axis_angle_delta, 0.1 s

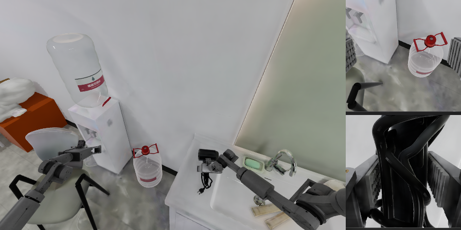R 558 -211 59, 46 -4 -89, -9 -100 1, 38. L 613 418 215, 75 -3 -66, -2 -100 1, 81. Base. Camera 56 -2 945, 74 -2 -67, -2 -100 1

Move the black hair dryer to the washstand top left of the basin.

right position: -0.2 0.2 -1.4; rotation: 0.50 0.23 -0.83 0.8; gripper: 0.0
left position: 0.0 0.0 0.0
base: 0.0 0.0 0.0
